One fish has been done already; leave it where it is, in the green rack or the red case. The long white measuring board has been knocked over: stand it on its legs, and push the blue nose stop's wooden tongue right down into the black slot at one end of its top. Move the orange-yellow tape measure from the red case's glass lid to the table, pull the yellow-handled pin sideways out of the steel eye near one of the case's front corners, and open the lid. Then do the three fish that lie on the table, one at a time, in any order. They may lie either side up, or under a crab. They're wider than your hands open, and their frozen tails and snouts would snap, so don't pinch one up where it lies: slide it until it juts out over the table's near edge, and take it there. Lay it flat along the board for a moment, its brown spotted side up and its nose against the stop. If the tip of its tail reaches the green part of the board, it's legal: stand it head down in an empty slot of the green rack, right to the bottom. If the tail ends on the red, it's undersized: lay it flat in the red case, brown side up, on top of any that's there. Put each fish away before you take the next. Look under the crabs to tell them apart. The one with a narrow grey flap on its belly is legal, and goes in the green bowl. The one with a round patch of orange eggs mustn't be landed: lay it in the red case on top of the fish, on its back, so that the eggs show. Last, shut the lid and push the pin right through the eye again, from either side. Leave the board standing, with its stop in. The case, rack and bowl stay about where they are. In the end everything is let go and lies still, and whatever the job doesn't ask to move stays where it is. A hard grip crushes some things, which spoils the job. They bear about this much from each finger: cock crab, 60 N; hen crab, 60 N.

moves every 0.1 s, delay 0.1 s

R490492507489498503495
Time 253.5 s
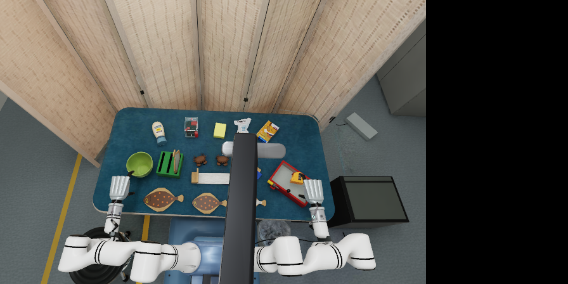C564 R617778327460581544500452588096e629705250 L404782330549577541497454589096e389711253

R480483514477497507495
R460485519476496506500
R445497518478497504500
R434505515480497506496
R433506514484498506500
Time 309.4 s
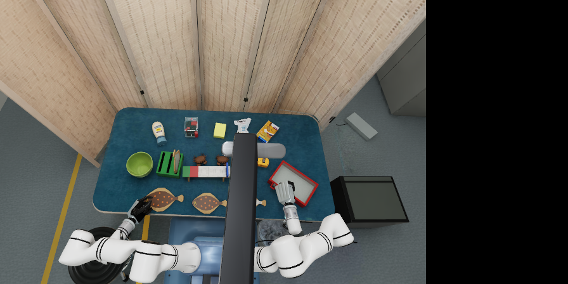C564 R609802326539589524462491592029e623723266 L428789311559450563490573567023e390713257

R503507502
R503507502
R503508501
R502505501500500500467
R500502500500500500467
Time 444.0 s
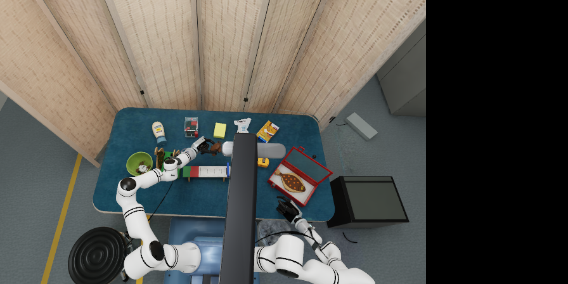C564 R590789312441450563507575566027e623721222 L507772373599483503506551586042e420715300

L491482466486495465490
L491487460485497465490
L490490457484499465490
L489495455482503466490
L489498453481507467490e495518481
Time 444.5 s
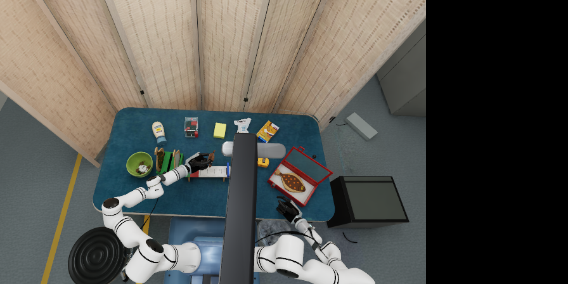C564 R590789312441450563507575566027e623721222 L502767356575436519535562570042e408726286

L487500455479510472490e499514489
L489503455479514476490
L488502466480513480490
L489502474480512483490
L494500486489507491490
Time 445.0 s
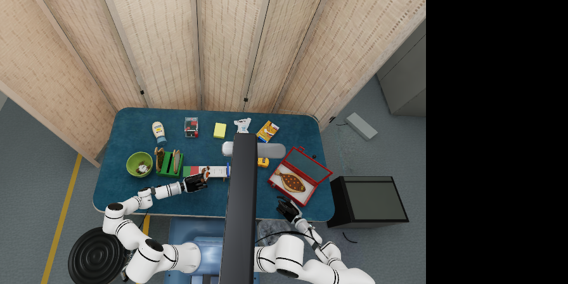C564 R590789312441450563507575566027e623721222 L494767336546421541573560534042e408732283

L500500494499502498490
hold
hold
L501498500
L501498500
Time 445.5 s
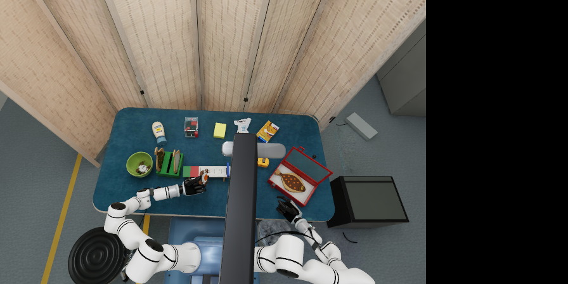C564 R590789312441450563507575566027e622722222 L494768334544421543577558528042e410734282

hold
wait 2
R496497505511495495500 L525503496500492498490
R493495511523491489500 L549507493500484497490
R490492514530492488507 L562510495497485502490
R489492514533493488507 L559511504496487509490e519538470
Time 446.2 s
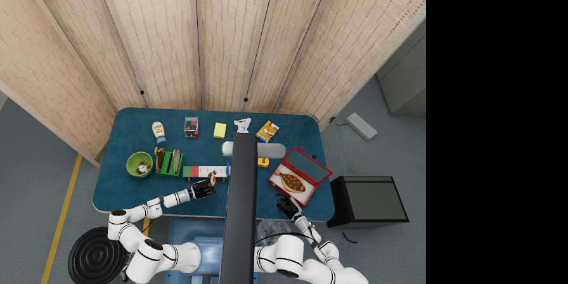C564 R588788315427446542509553584028e618731224 L510770331537420548570558541042e411742276

R487492513534496487514 L539506505496493507490e518528478
R485491513533499486512 L523501501498497502490
R482490513532502484517 L509502501
R480489513532504483513 L504500499
R476488513530506483518
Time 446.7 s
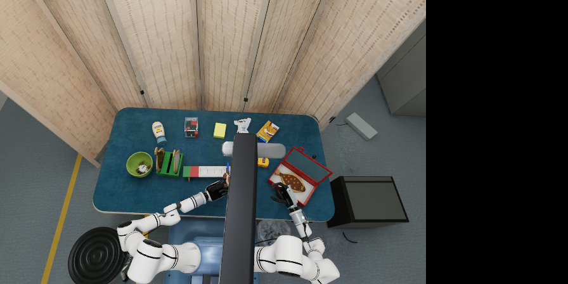C564 R580784322409460510515492599047e606751232 L522772332538424553563563544042e417752268

R473487514529508481515
R464483515525509477524
R455479516521508475520
R446476513511503474514
R442475511502499475508
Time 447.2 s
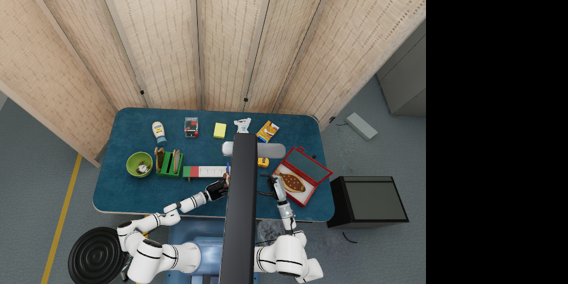C564 R563777329401498513512450586076e596757232 L522772332538424553563563544042e417752268

R440476503497496479505
R440478498494495483500
R451485495495497490500
R461488493497498496500
R480495496
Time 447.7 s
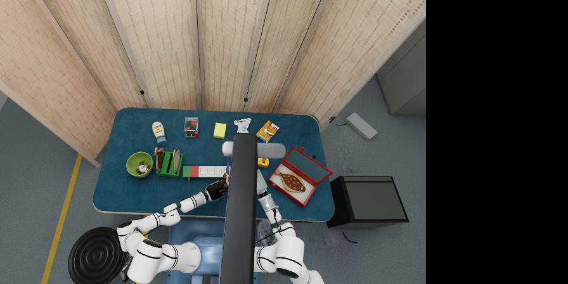C564 R535768331404528507492454588080e595755222 L522772332539424553563563544042e417752268

R494497499 Le498497504
Le498497504
hold
hold
hold
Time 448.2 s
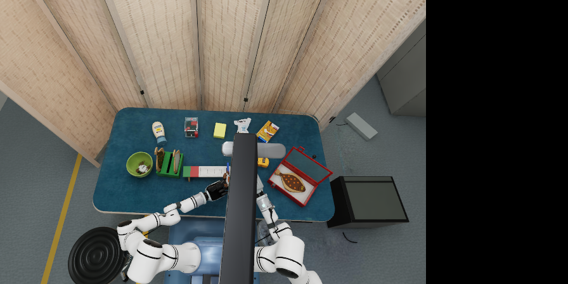C564 R531767330404529506492455589080e594755221 L522772332538424553564563544042e417751269

hold
hold
hold
hold
R493502500
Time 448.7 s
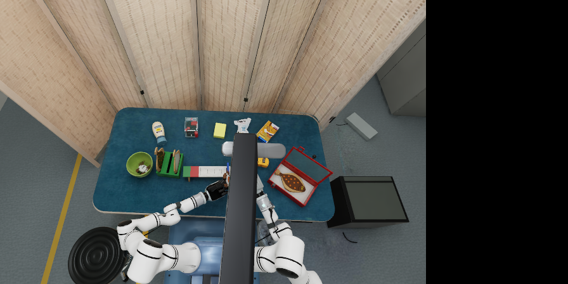C564 R532767330404529506492455589080e593756222 L522772332538424553563563544042e417751269

R488504500
R486504500
R491503500
R492502500
R493502500
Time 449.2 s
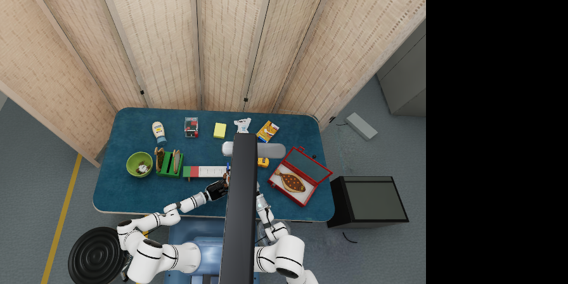C564 R527768331404529506492455589080e590757222 L522772332538424553563563544042e417751269

R492502500
R493503500
R492503500
R495501500
R497500500500501500460
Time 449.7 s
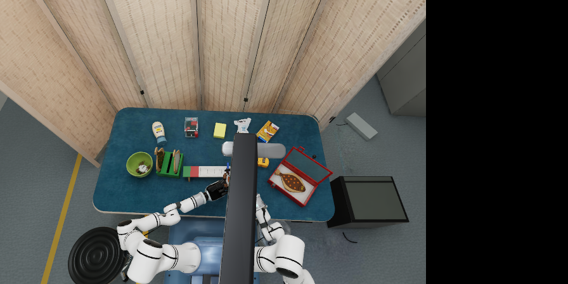C564 R523769331404529506492455589080e587759222 L522772332538424553563563544042e417751269

R499500500500501500460
R499499500500500500479e506499502
R499499500500500501479e507499503
R499499499500499501479
hold
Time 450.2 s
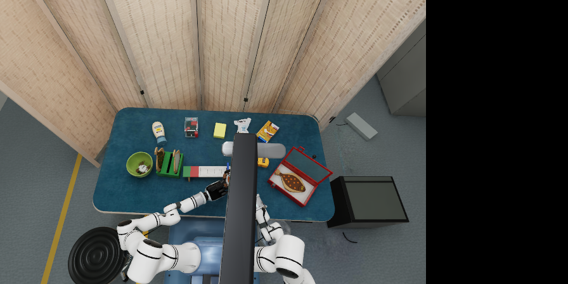C564 R523770331405529507493455589064e588759223 L522772332538424553563563544042e417751269

hold
hold
hold
hold
hold
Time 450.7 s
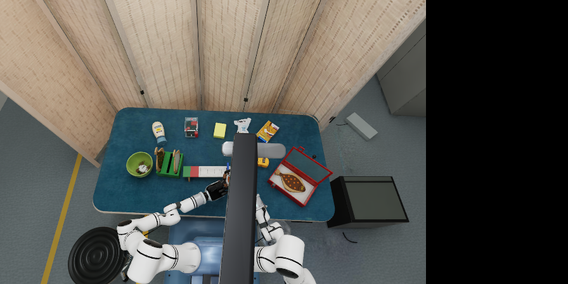C564 R523770331405529507492455589064e588759223 L522772332538424553563563544042e417751269

hold
L500500500500500500524
L500500500500500500524
L500500500500500500510
hold
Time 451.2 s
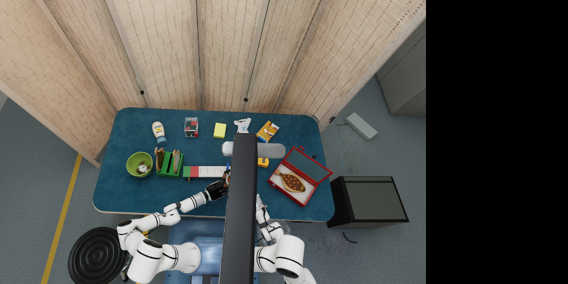C564 R523769331404529506492454589064e588758223 L522772332539424553563563544051e416751269

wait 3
L494511492
L489522484
R522508504498507488490 L476525484500499502500
R543515508497513477490 L463520491502498503500
R556518511494515472490 L448517494507497505500
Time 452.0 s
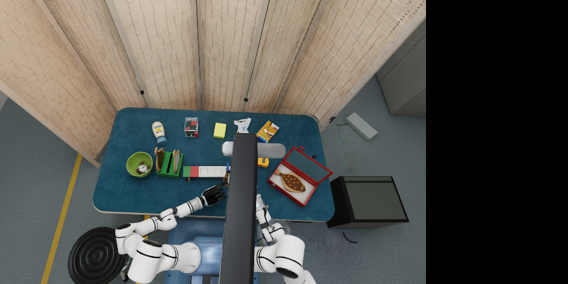C564 R531773332412545514493458591064e589757221 L513779327539424551563563546051e414751264

R558519511492515470490 L440516494510497506500
R559518511492513471490 L436514494513496507500e488496474
R559517512492511473490 L436512492515495507500e494501471
R559518512492508475490 L435510491514493509500
R558517512492506477490 L436507491512491509500
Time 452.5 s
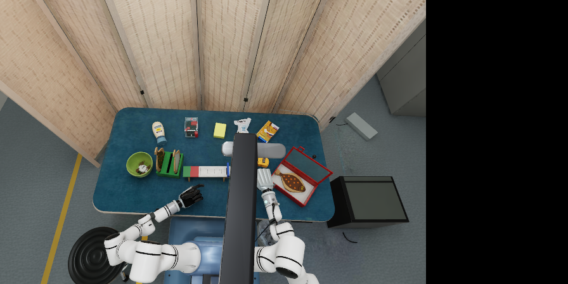C564 R562784337449584518496477597064e595754222 L482785323546418535552556565052e407746253

R560518512493503479490e546479529 L434506491507487511500
R560519511493501481490e549471528 L434506490502485512500
R565520511494498479490 L434504488496484514500
R563519510495497482490 L435503487491482516500e488465444
R563518509496495485490 L436504484488482518500e492460443
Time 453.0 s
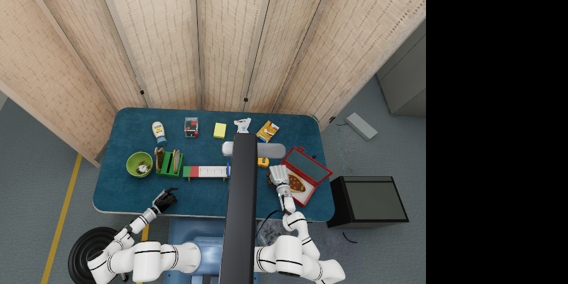C564 R593794342480598507492491599064e613743232 L450788318554430547520564574052e400737236

R562518507496494487490e524468512 L437505481488484521500
R558516504497495488490 L449504483492489516500
R553514501497495488490 L462503486496493511500
R533509499498497494490 L480501493498496505500
R518504498499498497490 L492500498
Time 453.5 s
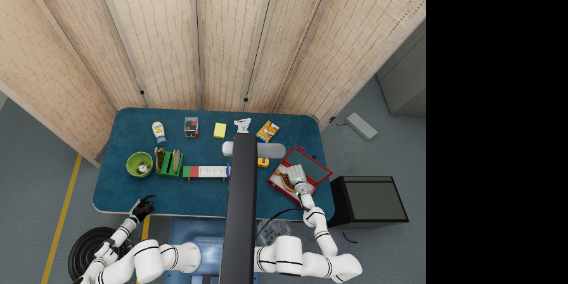C564 R619802343499600500483500599064e621734236 L428790311559450563490574567052e398723220

R505510499 L498499500
R502519500 L497500500
R499525500 L497500501
R497525501 L497500501
R498518500 L497500500
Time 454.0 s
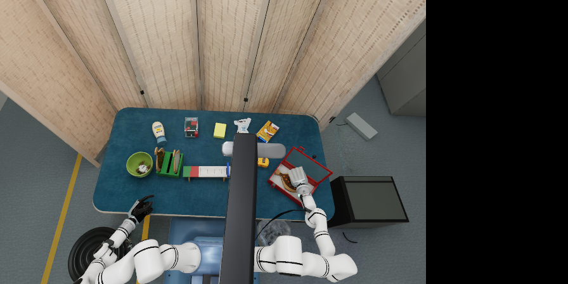C564 R621810342500600500482500598064e618738236 L428789311559450563490574567052e398722219

R497512500
R498507501
R498505501
R499502501500500500516
R499500501500500500516
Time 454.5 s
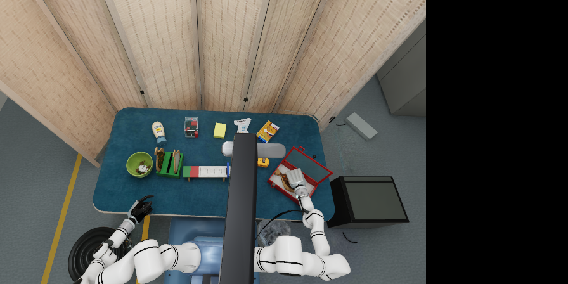C564 R621814342500600500482500598065e615742237 L428789311559450564490574567052e398722219

R499500500500500500509
hold
hold
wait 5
R500485500
R500470500
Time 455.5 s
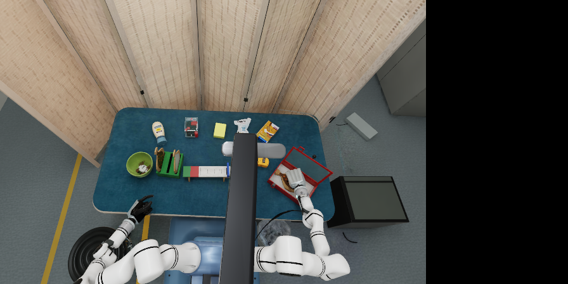C564 R620813342499600500482500598066e616741237 L428789311559450564490574567052e398722219

R500460503
R499459504
R495452511500499497492
R493446516499499496492
R497441519498500495486
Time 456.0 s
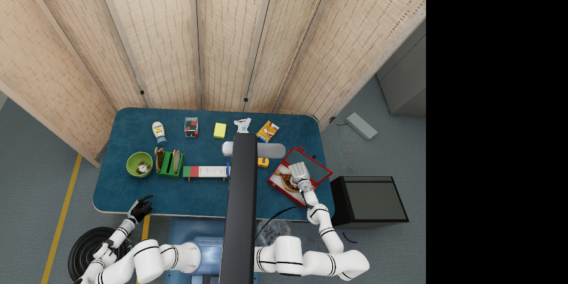C564 R618793345500600499482501598066e625723240 L428789311559450564490574567052e398722219

R504438520498501494488
R516439521497500493484
R524441522497498494488e488416528
R540453526496490495495e482432525
R551465529496482494500
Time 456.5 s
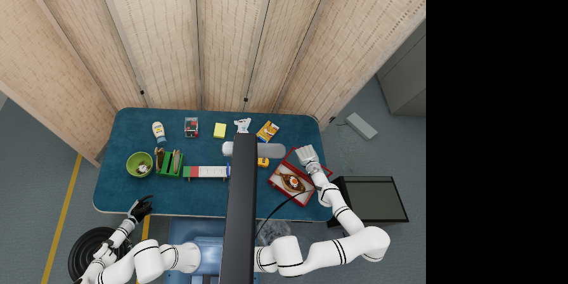C564 R623765356505600494480507598040e628691255 L428789311559450564490574567052e398722219

R546492523496484496500
R529513520498489500500e496524532
R513524514498493501500e497527527
R507520512499496502500
R503510507
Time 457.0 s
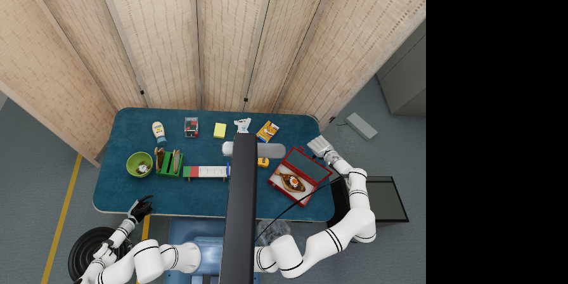C564 R640766366510599490459513590040e624690268 L428789311559450564490574567052e398722219

R501503502
hold
hold
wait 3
R500506500
R501511500
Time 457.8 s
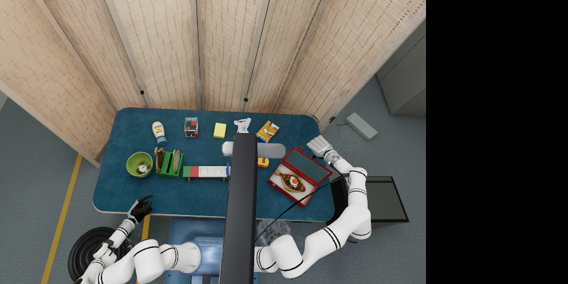C564 R640768366510599491458513590040e624694270 L428789311559450564490574567052e398722219

R502512498
R502507499
R501506499
R501506499
R502508499
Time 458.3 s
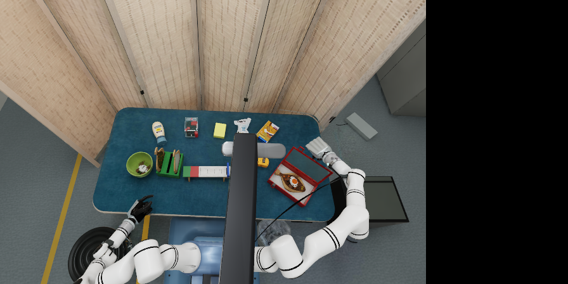C564 R640772366510599491458513590040e624697271 L428789311559450564490574567052e398722219

R502508499
R502508499
R502505499
R501502499500501500464
R500501500500501500464
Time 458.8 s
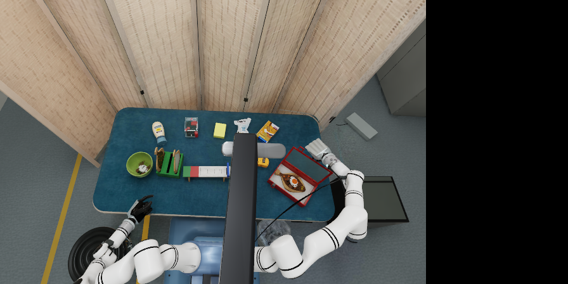C564 R641775366510599491459513590029e624699271 L428789311559450564490574567052e398722219

R500500500500500500487
R500500500500500500487
R500500500500500500487
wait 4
R491497488501500498490
R482493477503500497490
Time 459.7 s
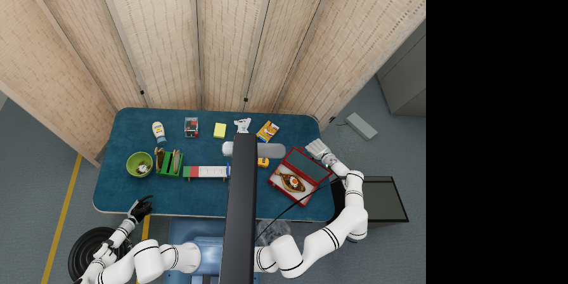C564 R640774364512599491459513590019e625698267 L428789311559450564490574567052e398722219

R484494480503500498490
R484498479503500498490
R481499475504501497490
R485500480503501499490
R485503480503501499490
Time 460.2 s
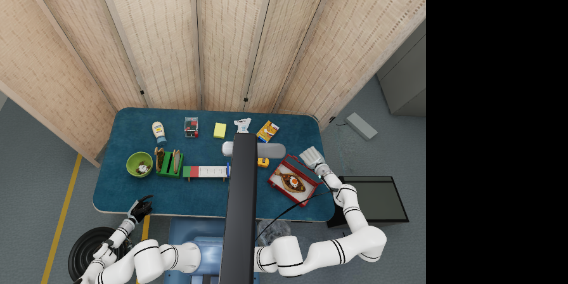C564 R631773353516599497460510591019e629697251 L428789311559450564490574567052e398722219

R481506476504500497490
R484505481503500498490
R485509482503500499490
R482512478504500498490
R484511482503500499490
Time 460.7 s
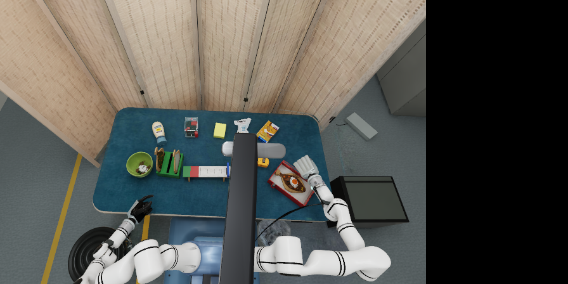C564 R624777344522598502460507591019e629705239 L428789311559450564490574567052e398722219

R485514483503501499490
R484519481505501498490
R486516485503500499490
R488518486503501499490
R487523484504500498490
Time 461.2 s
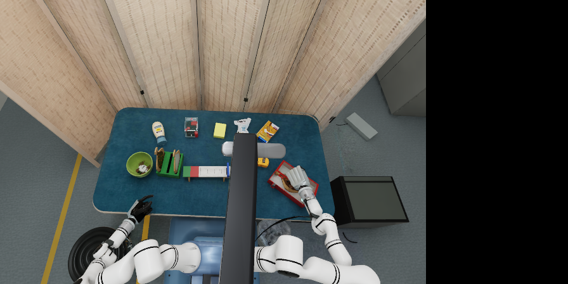C564 R616785335527596509460503592019e623722225 L427789311559450564490574567052e398722219

R488521487503501500490
R491520490503501500490
R492522491503500498490
R492522491503500499490
R495514495
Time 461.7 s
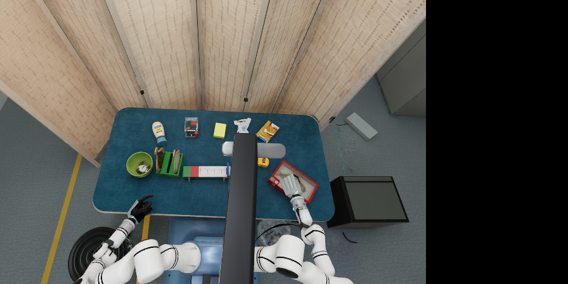C564 R612795330530594513460500592019e613736217 L427789311559450564490574567052e398722219

R496511497502500500490
R497511498
R497511498501500499490
R498506499
R498505499501500500490
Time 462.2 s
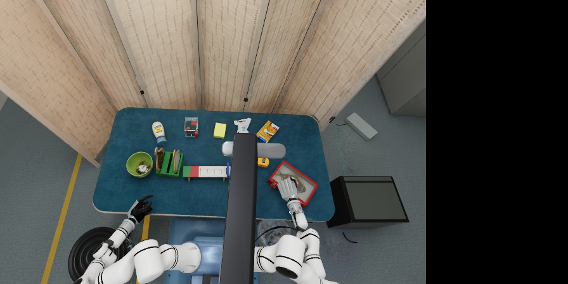C564 R610801328532593515460498592019e605743214 L427789311559450564490574567052e398722219

R499506499
R499507499502500500490
R499507499e486511497
R499506499
R499503500501500499520
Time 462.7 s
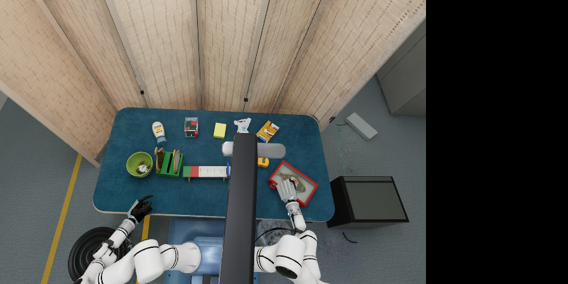C564 R610805328532593517460497592019e601746214 L427789311559450564490574567052e398722219

R499501500501500499520
R499500500500500500509
R501501500500500500505
R501500500
hold
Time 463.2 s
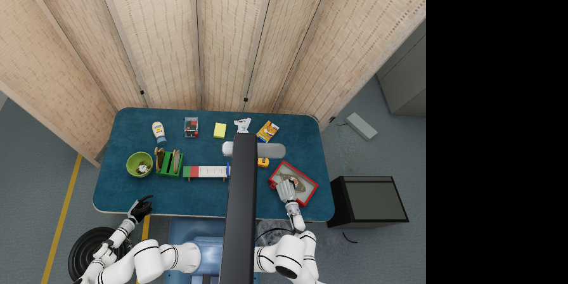C564 R610805328533593518461496592028e600747213 L427789311559450564490574567052e398722219

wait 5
R493487498
R487473496499501500500
R468473506498506504500
R454480515496511506500
R443493525496514510500
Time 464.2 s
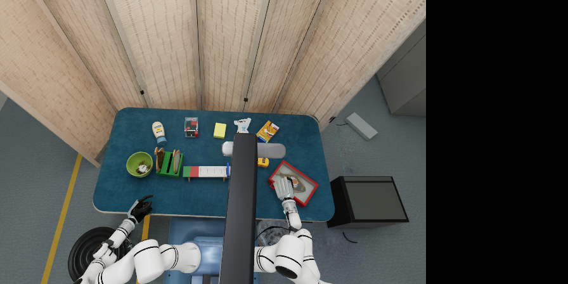C564 R599795330530595512469498595028e601748219 L427789311559450564490574567053e398722219

R442505530496517512500
R443516532497519513505e455543565
R443520532497518514505e466525576
R468513518498509505500
R490504505
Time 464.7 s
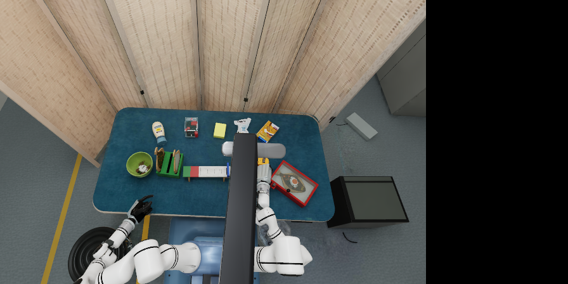C564 R575800345513599503495497600030e590762243 L427789311559450564490574567053e398722219

R502502499
hold
hold
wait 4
R487504521498510502500
R474508541496519504500
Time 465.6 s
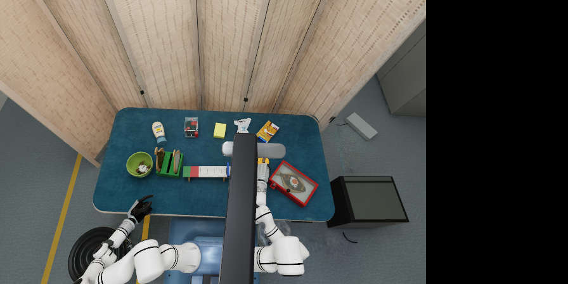C564 R573802348511599500504499600030e585761254 L427789311559450564490574567053e398722219

R455512538498517504500e462477593
R447519523500514504500e454471574
R464521512501505500500
R481521507502499498500
R493523502
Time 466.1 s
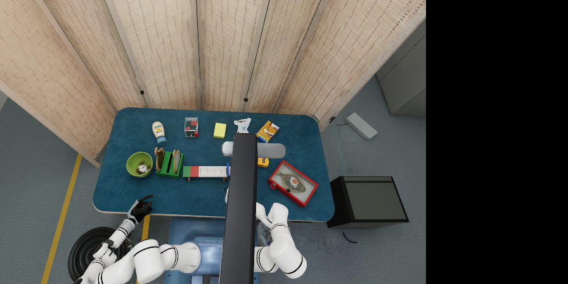C564 R554812360502600499523500597030e572753283 L427789311559450564490574567053e398722219

R497521501
R501521500
R500521500
R500512501500499499467
R500503501500499499467
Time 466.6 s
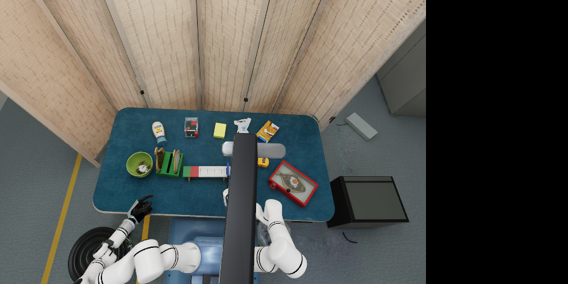C564 R553821360503600499522500598022e569752286 L427789311559450564490574567053e398722219

R500500501500500500491
R499500501500500500491
R499500501500500500491
hold
hold
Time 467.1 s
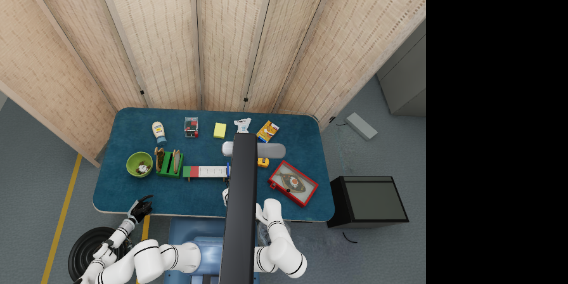C564 R553822360504600499522500598015e570750287 L427789311559450564490574567053e398722219

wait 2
R501487500499499501491
R503475500498499502491
R510477503488493509491
R515485503477487516491e566460519
R518484507475485519491e564447519
R515482509475483518491
